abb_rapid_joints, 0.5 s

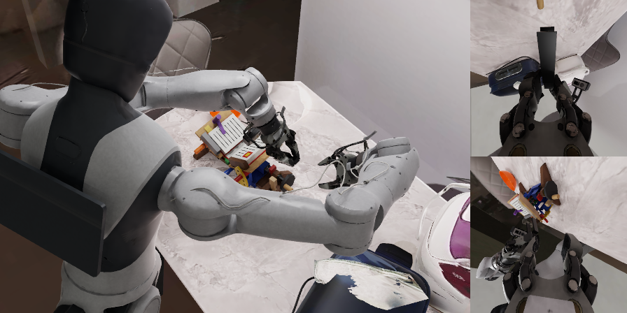R joints 14 -19 -23 -72 63 25 71, 429 -342 219, 8 72 -68, -60 -51 -61, 51. L joints 11 -102 -19 -58 -135 42 50, 426 -251 232, 5 -58 -81, 93 -27 26, 18. Camera -613 -669 1398, 60 35 -72, 50 -87 0
T_ROB_R: MoveAbsJ [13.9,-19.3,-22.8,-72.4,62.7,24.6,71.4], vmax, fine, tool0;
T_ROB_R: g_MoveTo 51.1;
T_ROB_L: MoveAbsJ [11.3,-102.0,-18.7,-57.8,-135.2,42.5,50.3], vmax, fine, tool0;
T_ROB_L: g_MoveTo 18.3;

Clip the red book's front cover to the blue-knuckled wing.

T_ROB_R: g_MoveTo 52.0;
T_ROB_L: MoveAbsJ [5.2,-103.2,-15.7,-52.9,-148.2,42.8,57.3], vmax, fine, tool0;
T_ROB_L: g_MoveTo 0.0;
